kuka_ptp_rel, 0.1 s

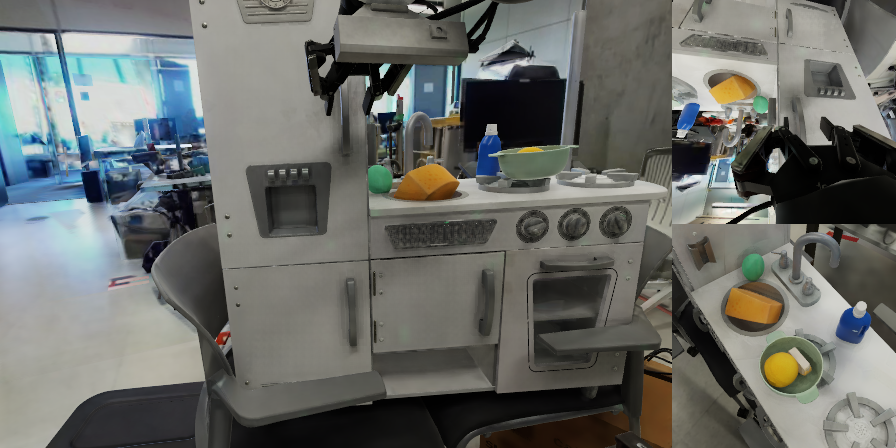R joints -15 26 34 -105 -79 154 84, 742 208 249, 73 -4 -68, 8 100 3, 55. Camera 211 407 215, 92 -30 -24, -32 -95 -5

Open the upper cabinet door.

PTP_REL {A1 -0.06, A2 0.20, A3 -0.03, A4 0.21, A5 0.04, A6 0.25, A7 -0.37}
GRIP(54.8)
